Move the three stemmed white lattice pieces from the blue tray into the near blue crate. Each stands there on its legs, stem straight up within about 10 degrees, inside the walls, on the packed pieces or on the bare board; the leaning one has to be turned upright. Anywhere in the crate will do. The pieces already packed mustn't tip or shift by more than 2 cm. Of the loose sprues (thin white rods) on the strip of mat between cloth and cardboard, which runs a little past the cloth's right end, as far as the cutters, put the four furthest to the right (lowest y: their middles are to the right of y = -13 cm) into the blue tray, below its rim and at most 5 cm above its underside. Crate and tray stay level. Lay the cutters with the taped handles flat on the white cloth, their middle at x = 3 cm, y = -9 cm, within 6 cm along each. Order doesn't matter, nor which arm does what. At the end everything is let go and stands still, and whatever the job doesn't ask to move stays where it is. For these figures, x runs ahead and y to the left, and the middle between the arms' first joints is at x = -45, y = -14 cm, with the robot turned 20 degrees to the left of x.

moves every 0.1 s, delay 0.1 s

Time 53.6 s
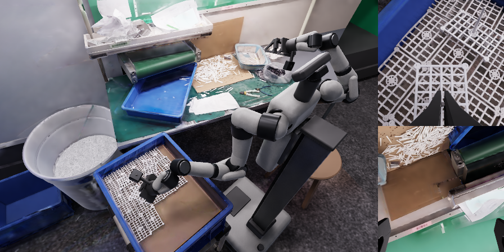C548 R599646502449561560414463464090e687674457 L445727356434571525535500594002e551716379

L499513497
L500511499
L500509501
L500509500
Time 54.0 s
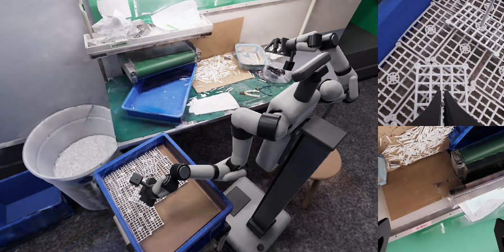C548 R599646502449561560414463464090e687674457 L444731355434571525535500594002e552716380

L499507500
L499507501
L499507501
L500506501
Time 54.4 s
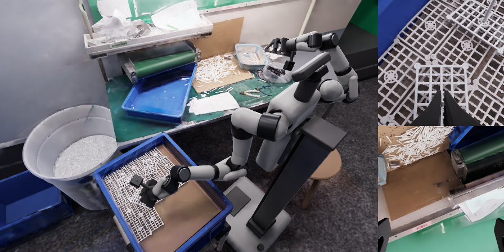C548 R599646502449561560414463464090e687674457 L444734355434571525535500594002e552716381

L500503501500501500524
L499500500500501500524
L499499500500501500519
hold
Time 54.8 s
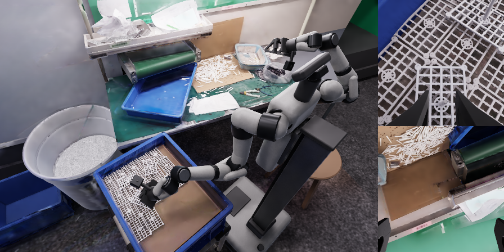C548 R599646502449561560414463464090e687674457 L444735355434571525535499594023e553716382

hold
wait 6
L501497501
L502493500
L504486499
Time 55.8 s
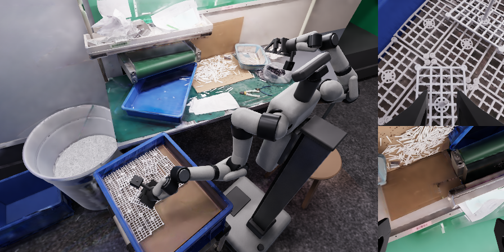C548 R599646502449561560414463464090e687674457 L444735355434571526536499593024e552716381

L506480497
L506475495
L506474496
L504475497
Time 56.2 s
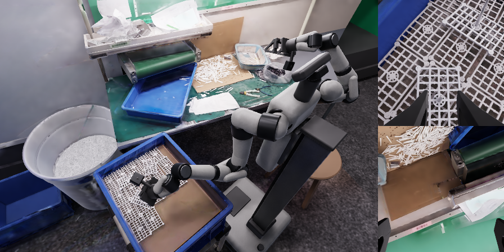C548 R599646502449561560414463464090e687674457 L446727355435571527537499593024e552716378

L502477498e498498479
L501483498e499498478
L501488499
L501494501
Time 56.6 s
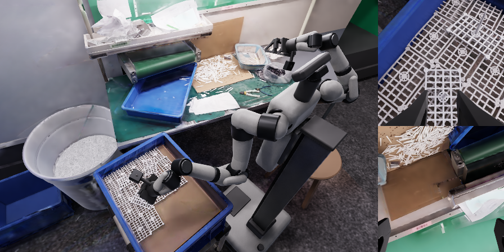C548 R599646502449561560414463464090e687674457 L447719353434571525535500594024e551715372

L501497502
L501499501
L501500501
hold
L501500502
hold
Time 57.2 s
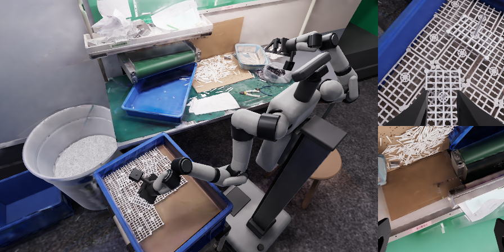C548 R599646502449561560414463464090e687674457 L447718353434571525535500594024e551715371

hold
hold
hold
L498501504499500500505
L495502508499500499505
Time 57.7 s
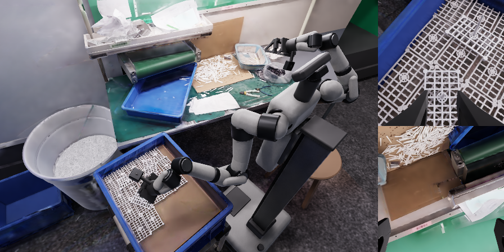C548 R599646502449561560414463464090e687674457 L447718354434571525536499593025e550715371

L491504515498499498500
L487504516496498498500
L483504523495499497500e484495499
L481504524495498497500e481493500
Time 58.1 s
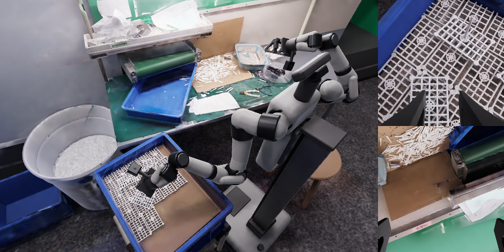C548 R599646502449561560414463464090e687674457 L444721361437574523536501593028e548715371

L480505524495498497500
L481504523495498497500
L487501513497499498500
L488502510497499499500
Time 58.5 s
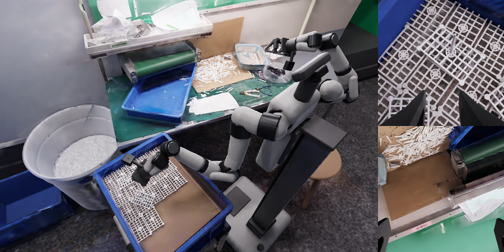C548 R599646502449561560414463464090e687674457 L437723372441578519536504593028e541712373

L487505508496498499500e490495521
L488508513497499498500e490495525
L489505514
L490506510500500499500
